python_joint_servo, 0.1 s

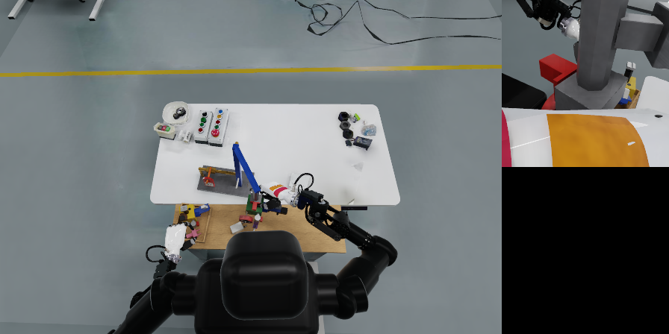R joints 35 -30 46 112 -74 21 -25, 331 -1 221, -39 84 -37, 88 46 13, 20, tips -70 114 181, -80 164 200, -69 120 144, -87 119 134, -108 124 126. L joints 46 36 -72 -122 132 20 22, 239 258 72, 30 -64 -71, 93 37 5, 30, tips -1 140 171, 4 194 183, 17 144 132, 32 153 122, 53 161 116. Camera -15 8 1237, 44 1 -90, 1 -100 -1
right.servo_j([0.619, -0.522, 0.801, 1.956, -1.295, 0.359, -0.436])
right.gripper.move(0.020)
right.move_thumb(-0.070, 0.114, 0.181)
right.move_index(-0.080, 0.164, 0.200)
right.move_middle(-0.069, 0.120, 0.144)
right.move_ring(-0.087, 0.119, 0.134)
right.move_little(-0.108, 0.124, 0.126)
left.servo_j([0.808, 0.626, -1.262, -2.124, 2.298, 0.358, 0.382])
left.gripper.move(0.030)
left.move_thumb(-0.001, 0.140, 0.171)
left.move_index(0.004, 0.194, 0.183)
left.move_middle(0.017, 0.144, 0.132)
left.move_ring(0.032, 0.153, 0.122)
left.move_little(0.053, 0.161, 0.116)

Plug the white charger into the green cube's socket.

right.gripper.move(0.004)
left.servo_j([0.781, 0.600, -1.232, -2.135, 2.305, 0.330, 0.393])
left.gripper.move(0.036)
left.move_thumb(-0.001, 0.141, 0.171)
